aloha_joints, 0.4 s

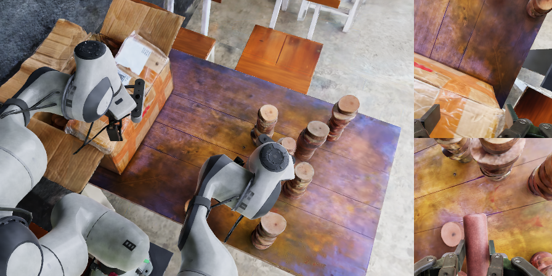R joints -36 -59 81 -148 76 121 9, 349 25 167, 20 14 -97, -24 -95 -18, 34. L joints -5 -43 28 -156 22 115 73, 307 431 263, -1 0 -100, -92 -40 1, 88. Camera -108 -40 1269, 43 19 -88, 41 -91 0
[-0.094, -0.742, 0.496, -2.719, 0.376, 2.005, 1.277, 1.00, -0.624, -1.036, 1.410, -2.585, 1.321, 2.118, 0.149, 0.39]

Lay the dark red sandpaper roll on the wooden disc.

[-0.094, -0.742, 0.496, -2.719, 0.376, 2.005, 1.277, 0.99, -0.752, -1.007, 1.598, -2.456, 1.471, 2.198, 0.152, 0.00]
